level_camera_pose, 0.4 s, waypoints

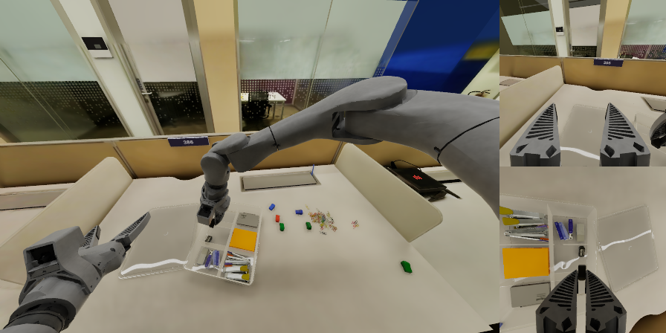R -153 541 318, -21 98 5, -96 -21 19, 18. L -385 397 228, -33 39 86, 93 0 36, 119. Base. Camera 631, 0 62 78, 100 0 0
R462635329479598505404479519018 L404599307467539586593500536119 B500500500

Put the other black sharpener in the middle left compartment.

R460645331479598504404479519005 L404599307467539586594501535119 B500500499
